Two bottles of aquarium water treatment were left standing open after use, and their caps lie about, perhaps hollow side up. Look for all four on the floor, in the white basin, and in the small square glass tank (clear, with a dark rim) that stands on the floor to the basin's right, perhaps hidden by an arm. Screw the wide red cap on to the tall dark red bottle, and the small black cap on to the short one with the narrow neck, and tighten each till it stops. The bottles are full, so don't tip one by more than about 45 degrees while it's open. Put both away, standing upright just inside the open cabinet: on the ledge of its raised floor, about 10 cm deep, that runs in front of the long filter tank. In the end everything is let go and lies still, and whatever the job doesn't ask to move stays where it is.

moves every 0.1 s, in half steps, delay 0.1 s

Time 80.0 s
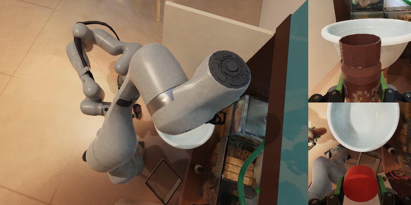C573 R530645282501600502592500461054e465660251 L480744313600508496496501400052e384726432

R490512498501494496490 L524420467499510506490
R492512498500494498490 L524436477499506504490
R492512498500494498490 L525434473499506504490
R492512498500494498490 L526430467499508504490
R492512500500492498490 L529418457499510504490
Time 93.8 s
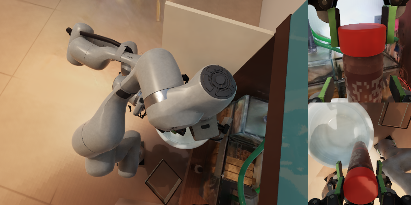C573 R529656279500600499450500414053e449663258 L532671279585504447447500415088e402685389

R503504505 L479496518
R503502505 L453492532
R503500505 L427490546
L436498542
R509514481500516500490 L431502556
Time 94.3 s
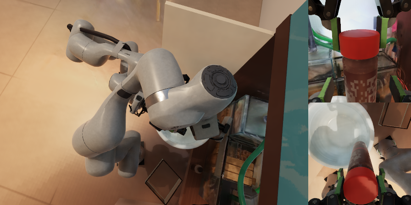C573 R529656280500600499450499413053e449663258 L527669280584505446446498416088e401684394

R518528461498532500490 L429502565503500495500
R516528461498532501490 L447502559504498493500
R515538446496540501490 L456504553502498492500
R516542434494546499490 L468506548502498492500
R517550422492554498490 L480508540504498493500
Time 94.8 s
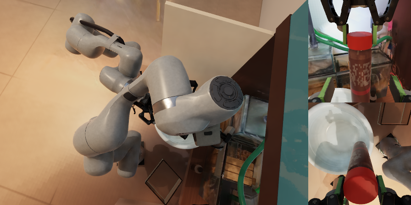C573 R533661275499600500437499422053e447663258 L517667286583506445445497417088e398687407

R515556413490558498490 L485508538504498493500
R513560411490558498490 L488508532504500493500
R511562412491558496490 L489508530504500493500
R503544435493542496490 L490508526504500493500
R499546434493542496490 L490506524504500493500
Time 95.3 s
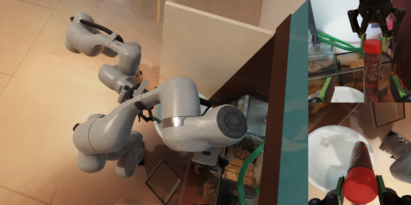C573 R538671262499600498415498447053e443664261 L516668289583505445445497417088e397689410

R500548430491546496490 L490506524504500493500
R499536442493538496490 L491506522504500493500
R501542436493542496490 L491506522504500493500
R502548433493546494490 L491506522504500493500
R499536442493538496490 L491506522504500493500
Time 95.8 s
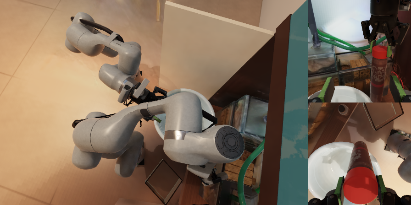C573 R540679253500600498405499469053e439666264 L516668290583505445445497417088e397689411

R496544437493540494490 L491506522504502493500
R497548434493544494490 L491506522504502493500
R495536445493536494490 L491504520502502492500
R495544441495540495490 L494504517501502494500
R496548437496546493490 L495504513501500494500
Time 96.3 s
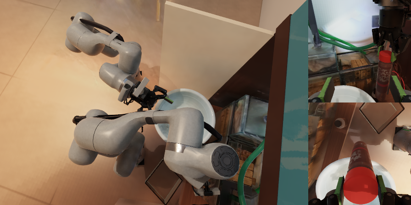C573 R542689243502600498400502492053e436668267 L516669291583505444444499417088e396690412

R496536450495536495490 L497502512
R495544445496540493490 L498502510
R497548444496544491490 L500502508
R496534456496536493490 L500502508
R497540452498538491490 L501502506
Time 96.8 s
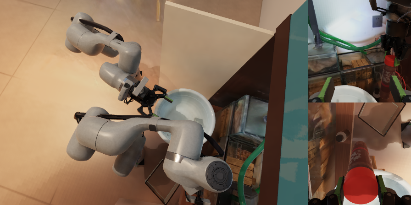C573 R544699234505600497402506517053e434669270 L516669292583504445445499417088e395691412

R500544449500544492490 L502500509
R508552442500552490490 L502500509501502496500
R510558439502556490490 L504500509
R518558443504556491490 L504502509
R523554446506556493490 L504502507
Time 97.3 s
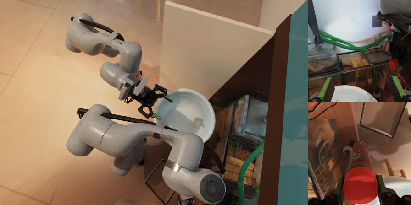C573 R546710223509600495411510544053e435670274 L517670293583504444444499417088e396691412

R530550450505556495490 L504502507
R539546450507556498490 L504502507
R548544452506556499490 L506500508
R553544451508556500490 L506500508
R556546456508556500490 L506500508501502494500
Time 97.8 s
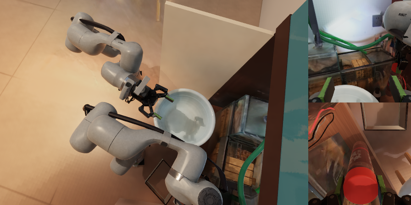C573 R549720214511599495430511571053e439669276 L517670294583504444444499417088e396691412

R555548458508556500490 L506500508
R552552461506556499490 L508502508
R548554464506554501490 L508500508
R538558468507552504490 L509500506
R529558474509546506490 L509498506
